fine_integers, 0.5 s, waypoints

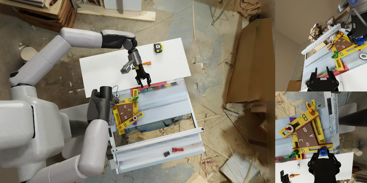R 340 84 54, 0 0 -100, -97 23 0, 32. L 560 140 95, 15 -85 -50, -81 18 -56, 41. Camera 460 -84 1135, 4 18 -98, 97 -23 0
34048,8355,5385,19446,-24603,0,3191,55997,14001,9485,12328,-21306,13365,4102

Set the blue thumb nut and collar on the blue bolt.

33984,8364,4149,19435,-24572,-6,0,55987,14016,9496,12327,-21311,13390,4202
